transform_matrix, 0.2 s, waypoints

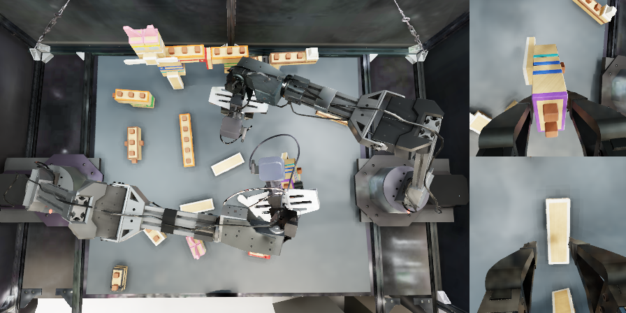R 209 -25 58, -20 1 -98, 19 98 -3, 33. L 8 -147 151, 47 -31 -83, 12 -90 41, 31. Camera 0 0 850, 11 -2 -99, 0 -100 2
right matrix: -0.961 0.191 -0.199 0.209 0.193 0.981 0.010 -0.025 0.197 -0.028 -0.980 0.058; gripper: 0.033
left matrix: 0.874 0.125 0.470 0.008 0.295 -0.904 -0.309 -0.147 0.386 0.408 -0.827 0.151; gripper: 0.031

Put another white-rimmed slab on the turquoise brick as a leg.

right matrix: -0.966 0.183 -0.185 0.204 0.182 0.983 0.022 -0.017 0.186 -0.013 -0.982 0.054; gripper: 0.034
left matrix: 0.872 0.125 0.473 0.008 0.294 -0.907 -0.302 -0.147 0.391 0.403 -0.827 0.150; gripper: 0.000
